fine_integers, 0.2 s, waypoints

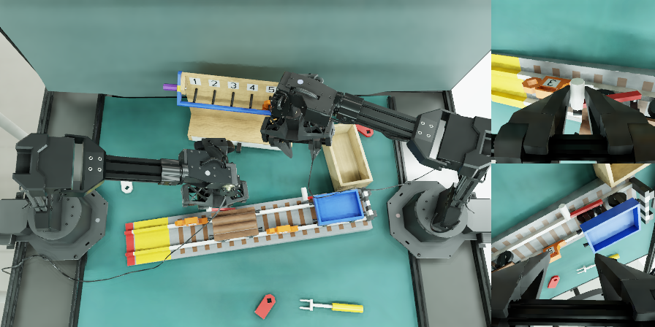R 117 -117 207, -28 -28 -92, -23 -91 35, 46. L 31 102 87, -3 25 -97, 13 -96 -25, 13. Camera -198 26 1035, 33 -2 -94, -1 -100 1
11736,-11739,20659,27687,-3961,-3488,4583,3053,10204,8712,-28780,-1991,160,1277

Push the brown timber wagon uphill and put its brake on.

11745,-11788,20677,27682,-4033,-3524,4612,3007,10362,7635,-30667,-2132,8,0
